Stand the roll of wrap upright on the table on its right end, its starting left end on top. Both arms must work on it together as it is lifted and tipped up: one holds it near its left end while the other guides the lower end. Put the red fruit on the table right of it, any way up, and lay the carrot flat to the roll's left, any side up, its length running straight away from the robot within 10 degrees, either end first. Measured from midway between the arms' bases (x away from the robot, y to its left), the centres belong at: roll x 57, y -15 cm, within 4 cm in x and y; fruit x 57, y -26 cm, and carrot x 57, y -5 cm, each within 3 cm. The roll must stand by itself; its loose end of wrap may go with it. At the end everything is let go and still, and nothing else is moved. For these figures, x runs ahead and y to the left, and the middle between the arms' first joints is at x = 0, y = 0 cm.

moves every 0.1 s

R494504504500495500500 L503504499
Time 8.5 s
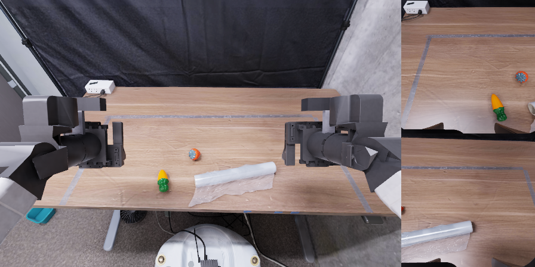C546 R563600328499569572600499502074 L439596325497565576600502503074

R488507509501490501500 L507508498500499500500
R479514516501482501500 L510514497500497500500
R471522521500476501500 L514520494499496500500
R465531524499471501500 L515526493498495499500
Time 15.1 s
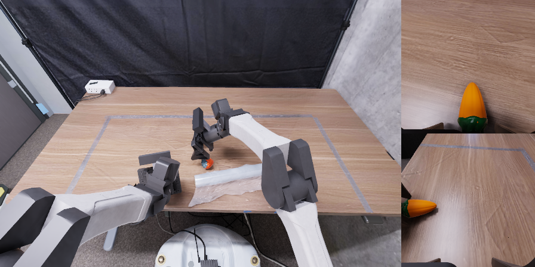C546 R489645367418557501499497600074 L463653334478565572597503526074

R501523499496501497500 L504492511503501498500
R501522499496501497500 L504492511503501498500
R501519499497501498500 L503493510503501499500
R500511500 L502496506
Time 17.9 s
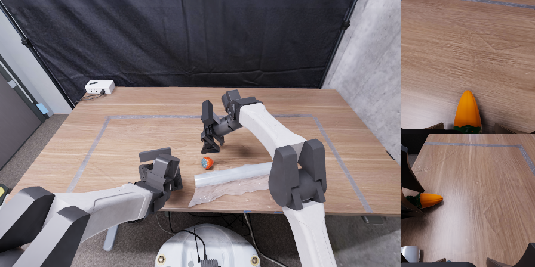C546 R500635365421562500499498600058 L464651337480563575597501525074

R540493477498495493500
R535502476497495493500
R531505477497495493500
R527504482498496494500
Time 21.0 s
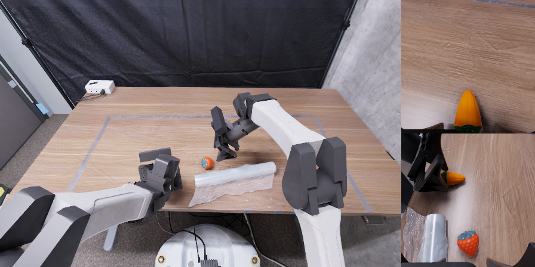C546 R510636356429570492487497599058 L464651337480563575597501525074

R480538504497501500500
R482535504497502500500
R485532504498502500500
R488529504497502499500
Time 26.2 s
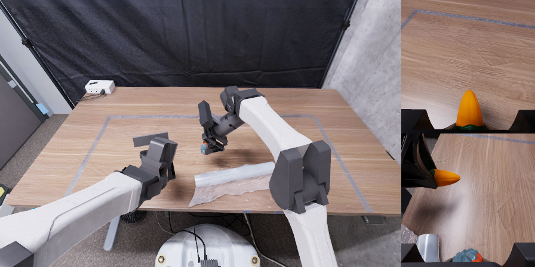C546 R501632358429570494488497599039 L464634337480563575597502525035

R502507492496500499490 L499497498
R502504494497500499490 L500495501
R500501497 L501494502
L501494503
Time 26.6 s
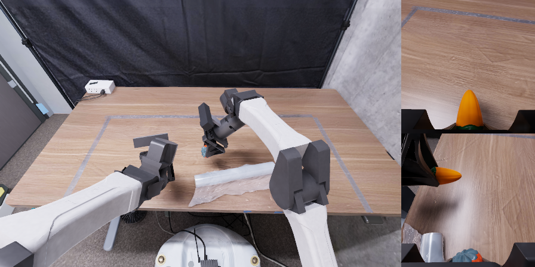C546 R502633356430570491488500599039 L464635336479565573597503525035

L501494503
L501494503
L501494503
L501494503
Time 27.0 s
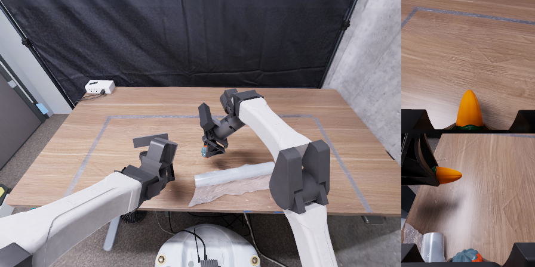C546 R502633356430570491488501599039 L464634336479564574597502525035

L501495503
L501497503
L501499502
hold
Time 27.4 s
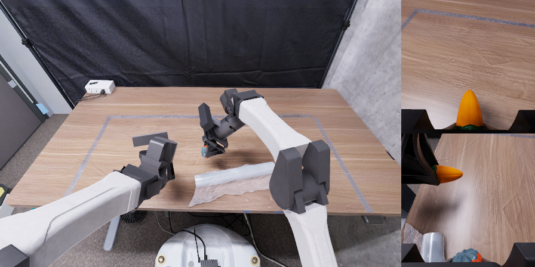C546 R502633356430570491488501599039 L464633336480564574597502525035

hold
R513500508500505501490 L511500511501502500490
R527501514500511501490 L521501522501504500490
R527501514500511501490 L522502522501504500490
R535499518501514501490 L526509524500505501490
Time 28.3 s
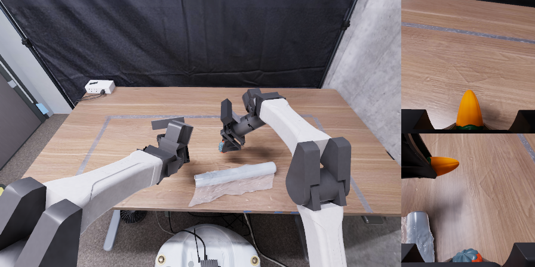C546 R520635365429570506511503599039 L477631353486560578598498519035

R543493525503518499490 L537512528500508503490
R543495523503518499490 L537514528499508503490
R543494523502518499490 L538514528499509503490
R543494523502518499490 L536516526498509503490
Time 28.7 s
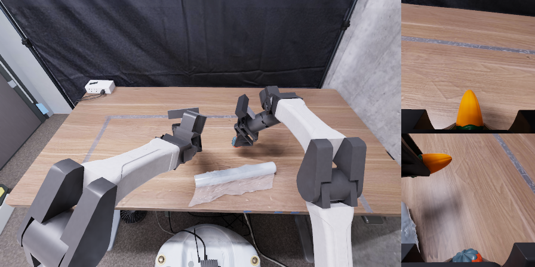C546 R533636372431570518528503596039 L487630365491557582599497513035

R543493524503518499490 L535518524497509504490
R544494526503518499490 L535521523496508505490
R544495527503518499490 L535523521496509505490
R544499528503518499490 L535528519495509505490
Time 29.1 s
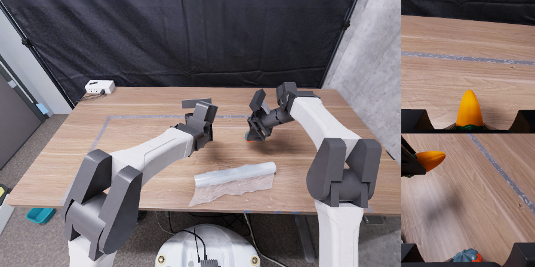C546 R546633379436570531545501589039 L498628376497554584600496506035

R544508528502518499490 L533533518494509506490
R541518524500517499490 L531536517493508506490
R531530518498513500490 L523545508491507506490
R520535513498509500490 L515551498489505506490
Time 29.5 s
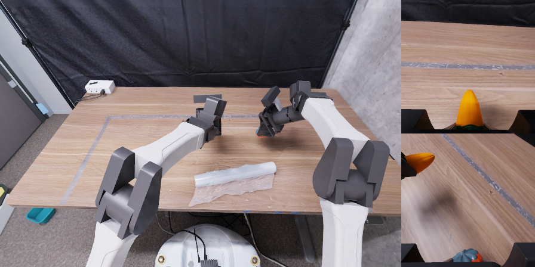C546 R558635385441569542557499582039 L506632385501554584600496501035

R511534510499506500490 L509553492488504506490
R507533506499505499490 L507551491489503506490
R506531504498504499490 L507543492491503505490
R505529503498503499490 L506538491492503504490
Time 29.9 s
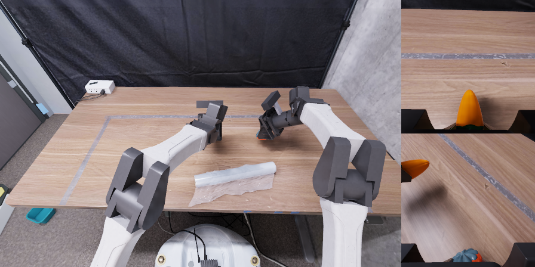C546 R559641387443569544560499580039 L507640385501559581600498500035

R504525503 L505533492494503503490
R504526501 L505532492495502503490
R503528499 L504534492495502503490
R503529499497502500490 L504537493495502504490
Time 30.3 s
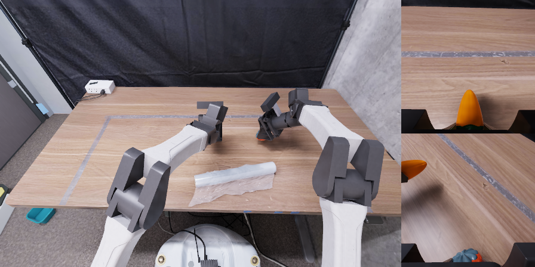C546 R560643387443569545560498580039 L507641385502559580600498499035

R503529499497502500490 L504540493495502504490
R503526499 L504539492495502504490
R503522498 L503535492495502504490
R503520498 L503531492495502503490
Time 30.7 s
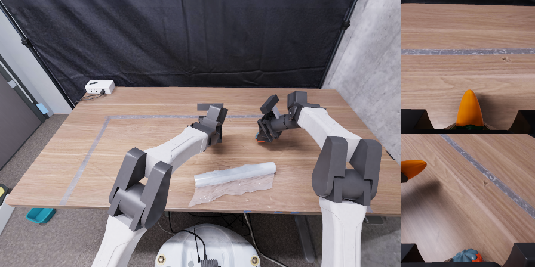C546 R560645388443569545561498580039 L507643385502560580600498499035

R503519498 L503530492496502503490
R503519497 L503530492495501503490
R503519497497501500490 L503531492495501504490
R503517497497501500490 L502529491495501504490
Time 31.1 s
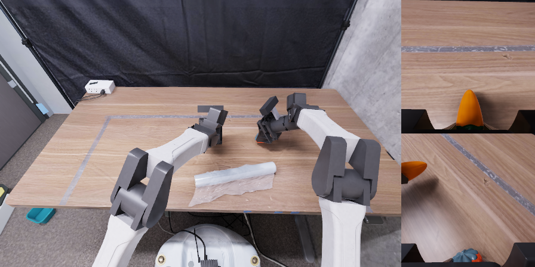C546 R560648387443569544561499579039 L507647385502561579600499499035

R503512498 L502521492497501503490
R503504499 L501508495
R502498501
L499499499
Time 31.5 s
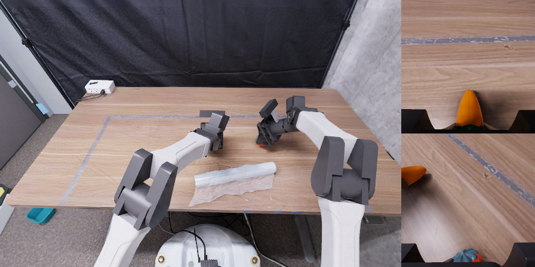C546 R560650387443570544561500579039 L508651383501563578600501498035

L498499499
L499499499
L499499499
L499499499
L499499499
L499499499
L499499499
L499499499
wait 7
R500499500500500500536 L499499499499500500540
R500499500500500500536 L499499499499500500540
R500499500500500500534 L499499499499500500538
R498499500500500500514 L501496502501500499518
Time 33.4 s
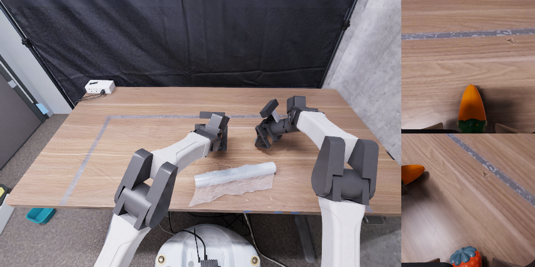C546 R561650387444570544562500578075 L507652382500565576600503498076

R497498500 L503493505503500498500
R497498500 L503493506503500498500
R497498500 L503493505503500498500
R497498500 L503493505503500498500
R501491497 L502483496503500498500
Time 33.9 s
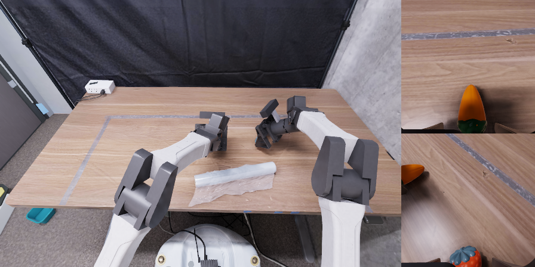C546 R561650387444570544562500578074 L507652382500565576600502498075

R506484493 L502473486
R512474488 L500458472
R518463485 L503444465502499498500
R522452482 L501445464499493494500
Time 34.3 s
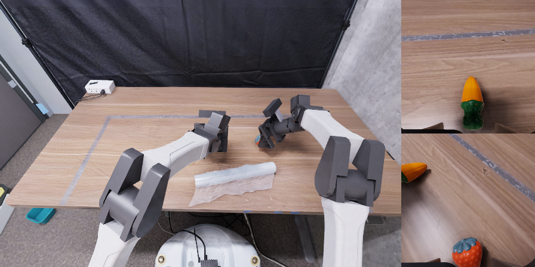C546 R565647384445572543563502578074 L507642374501564577600502497075

R523447480503498500500 L497455465494485490500
R514454476502493496500 L490479469487478487500
R505462473501488491500 L484500470480473487500
R495473472500484487500 L484508471478471486500
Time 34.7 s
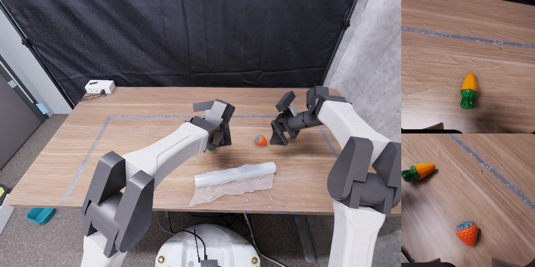C546 R571636378446574541560499580074 L508630366498569572598489513075

R490481473499482484500 L485508472477470485500
R487485474499481481500 L483513472476469484500
R487487475500480480500 L482517472475468484500
R490487476500481479500 L482521472474468484500
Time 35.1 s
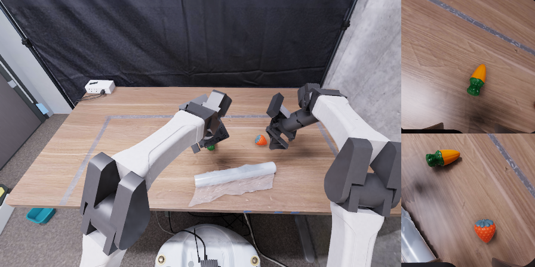C546 R566633370452583530543492590074 L505626360493580559588477542075

R493488475500481479500 L485522471474469484500
R495492474499482479500 L488519470474469483500
R495495473498482479500 L489516471475469483500
R495495473498481480500 L490512473475469483500
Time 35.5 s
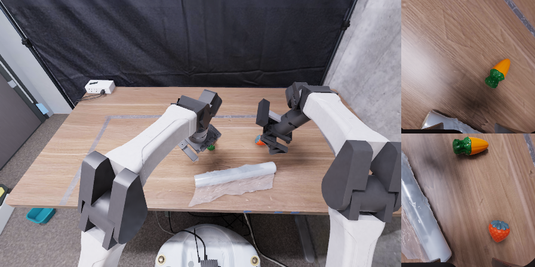C546 R563632363465591521524488596074 L501628353493592540568475569075

R495493475499481480500 L491510474476469483500
R495492476500481480500 L491507475477468482500
R496491477500482480500 L492505475477468482500
R496491479500483481500 L492503473477469482500
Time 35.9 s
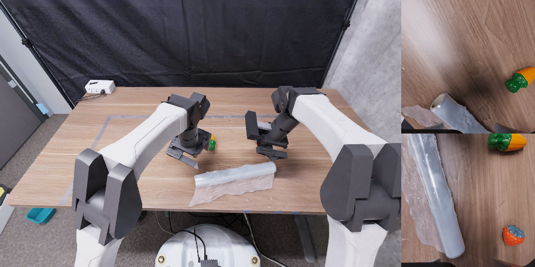C546 R559631355479597513503487599074 L498631347500598520542482589075

R497491481500484481500 L493496473479469482500
R498492483500485483500 L495490476482471483500
R499493485500487485500 L496487480484473483500
R500493487500489488500 L498488485487477486500
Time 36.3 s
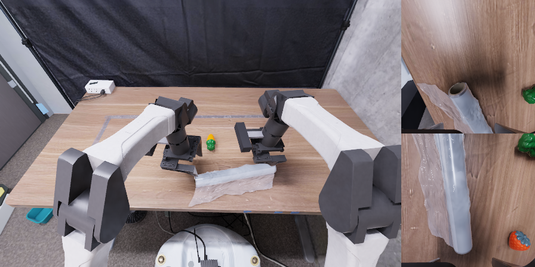C546 R557630350492599510487489599074 L496630340511599505516494599075

R500493489501491490500 L498492488488480488500
R501493493501494493500 L499494492491486492500
R501494496501496496500 L500496495494491494500
R501494499502497498500 L499496497496494497500
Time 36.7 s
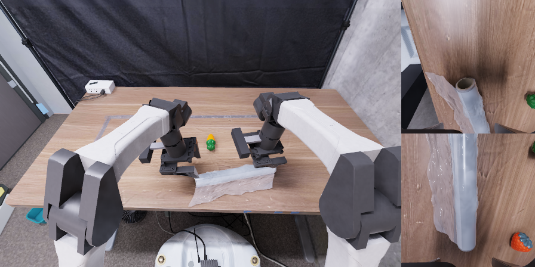C546 R557630348498600509481491598074 L496629338518598499504500600075

R501495499 L499496498497495498500
R500495499 L498496499498496498500
R500495499 L498496499498496498500
R500495500 L497496499498497499500
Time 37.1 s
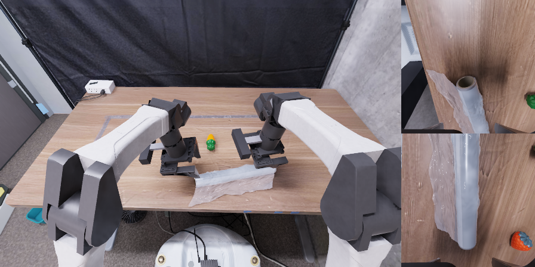C546 R558629348499600509480491597074 L496628338520598499502501600075

R499497501 L497498498
L498499498
R499501501
R499501501
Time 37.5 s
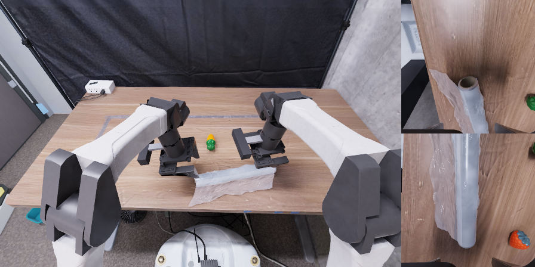C546 R558628348499599510479490597074 L495628337520598498500502600075

hold
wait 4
R494511500498501500500 L502511501499500500500
R487521499497501499500 L503522501498500499500
R483535499495501499500 L505536501496499499500
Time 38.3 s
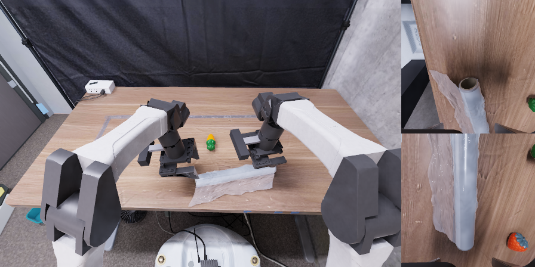C546 R555629348499599511478489597074 L495630336520598497500503600075

R484544499493502499500 L507543502495499499500
R489545500493503499500 L507540504496499499500
R496543501493503499500 L509541505496499499500
R500536502495503499500 L508540503496499499500
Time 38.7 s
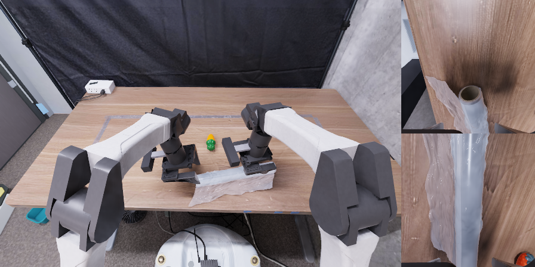C546 R551639348499600506477494597074 L496637337521598494499506600075

R500532503496503499500 L509537503496499499500
R501529502496503499500 L508534502496499500500
R501526500495503499500 L507530502496499500500
R501525499495502499500 L506528500496500500500
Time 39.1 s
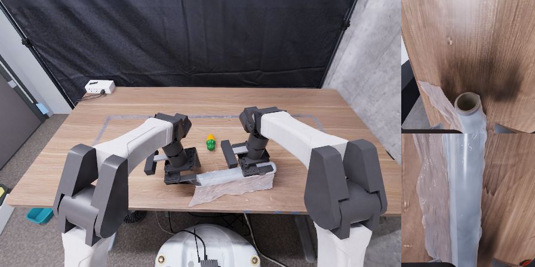C546 R551644349500600505478495597074 L497642338522597493497507600075

R501523498495502499500 L505527499496500500500
R501523499495502499500 L505528498496500501500
R501523498495502499500 L505529498495500501500
R501524498495502499500 L505529498495500501500
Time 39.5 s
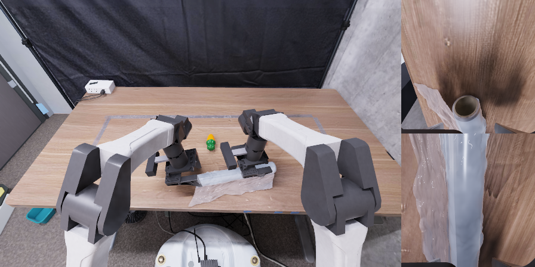C546 R551647349500600503478497597074 L497645338522597492497509600075

R501520498496502499500 L505527497496500501500
R501517498496502499500 L505522498497500500500
R502515497496502499500 L505519498
R502515497496502499500 L505518498497501501500
